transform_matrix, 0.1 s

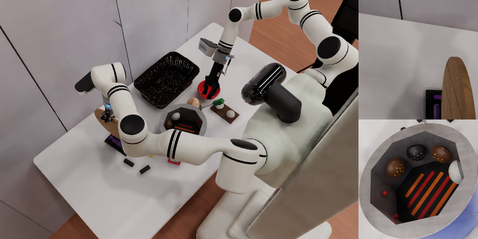R 338 -102 169, -11 57 -81, 84 -39 -38, 39. L 503 267 231, 25 3 -97, 13 -99 1, 8. Camera -96 540 1202, 36 -39 -85, -74 -68 0
right matrix: 0.531 0.840 -0.106 0.338 0.724 -0.385 0.573 -0.102 0.440 -0.381 -0.813 0.169; gripper: 0.039
left matrix: 0.959 0.125 0.255 0.503 0.123 -0.992 0.025 0.267 0.256 0.007 -0.967 0.231; gripper: 0.008

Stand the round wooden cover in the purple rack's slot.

right matrix: 0.531 0.840 -0.107 0.338 0.724 -0.385 0.573 -0.102 0.440 -0.382 -0.813 0.169; gripper: 0.040
left matrix: 0.958 0.125 0.257 0.504 0.122 -0.992 0.028 0.266 0.258 0.004 -0.966 0.221; gripper: 0.000
